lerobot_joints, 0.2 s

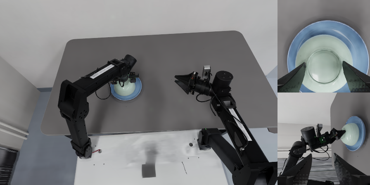R joints -3 44 31 -1 -61 72, 252 -163 247, 53 83 -17, -1 -19 -98, 37. L joints -36 108 86 -50 -14 -36, 371 99 89, 37 4 -93, 5 -100 -2, 61. Camera -131 22 843, 48 -1 -88, -6 -100 -2
{"right_j1.pos": -3.1, "right_j2.pos": 43.7, "right_j3.pos": 31.5, "right_j4.pos": -0.7, "right_j5.pos": -60.9, "right_j6.pos": 71.6, "right_grip.pos": 41, "left_j1.pos": -35.9, "left_j2.pos": 107.7, "left_j3.pos": 85.7, "left_j4.pos": -49.6, "left_j5.pos": -13.8, "left_j6.pos": -35.9, "left_grip.pos": 68}

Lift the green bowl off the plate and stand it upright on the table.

{"right_j1.pos": -3.1, "right_j2.pos": 43.7, "right_j3.pos": 31.5, "right_j4.pos": -0.7, "right_j5.pos": -60.9, "right_j6.pos": 71.6, "right_grip.pos": 40, "left_j1.pos": -36.0, "left_j2.pos": 106.1, "left_j3.pos": 92.0, "left_j4.pos": -55.6, "left_j5.pos": -14.5, "left_j6.pos": -36.3, "left_grip.pos": 44}
